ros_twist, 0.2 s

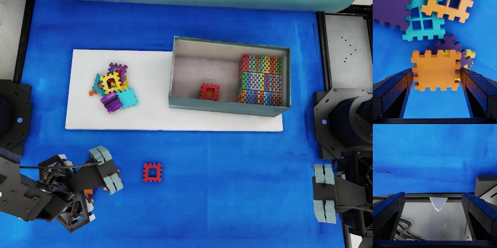R -162 -345 125, 0 -2 -100, 100 -1 0, 58. L -169 226 45, 2 3 -100, -87 -49 -3, 47. Camera -130 10 655, 20 -5 -98, 1 -100 6

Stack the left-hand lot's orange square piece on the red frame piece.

right_twist: {linear: {x: 0.000, y: 0.000, z: 0.000}, angular: {x: 0.00, y: 0.00, z: 0.00}}
right_gripper: {position: 0.058}
left_twist: {linear: {x: 0.000, y: -0.001, z: -0.003}, angular: {x: 0.00, y: -0.01, z: 0.01}}
left_gripper: {position: 0.040}
